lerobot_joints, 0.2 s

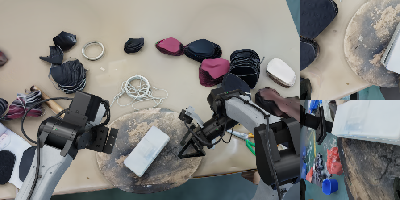R joints 11 110 65 -67 -59 -52, 236 -90 95, -35 81 -48, 58 -21 -79, 97. L joints -23 78 77 -70 -3 -2, 268 172 209, 30 -8 -95, -35 -94 -3, 98. Camera 4 36 1017, 40 -3 -91, -8 -100 0
{"right_j1.pos": 10.7, "right_j2.pos": 110.5, "right_j3.pos": 65.2, "right_j4.pos": -66.8, "right_j5.pos": -58.9, "right_j6.pos": -51.9, "right_grip.pos": 99, "left_j1.pos": -23.5, "left_j2.pos": 78.5, "left_j3.pos": 76.6, "left_j4.pos": -70.1, "left_j5.pos": -2.7, "left_j6.pos": -2.4, "left_grip.pos": 100}

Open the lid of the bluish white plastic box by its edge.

{"right_j1.pos": 8.8, "right_j2.pos": 105.5, "right_j3.pos": 61.0, "right_j4.pos": -62.9, "right_j5.pos": -61.3, "right_j6.pos": -40.7, "right_grip.pos": 100, "left_j1.pos": -29.6, "left_j2.pos": 82.8, "left_j3.pos": 74.5, "left_j4.pos": -66.9, "left_j5.pos": -3.6, "left_j6.pos": -4.8, "left_grip.pos": 100}
